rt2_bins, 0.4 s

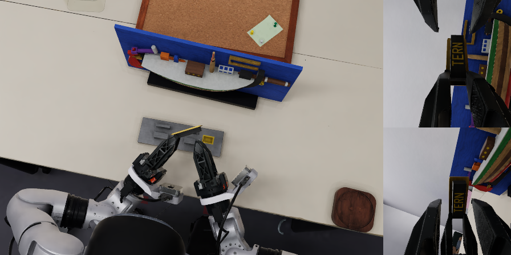R 256 -36 161, 85 48 21, 31 -14 -94, 31. L 262 17 151, 78 -51 36, 32 -16 -93, 15. Camera 82 -54 940, 26 5 -96, 20 -98 0

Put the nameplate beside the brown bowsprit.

0 135 131 129 128 129 128 159 128 128 128 128 128 128 255
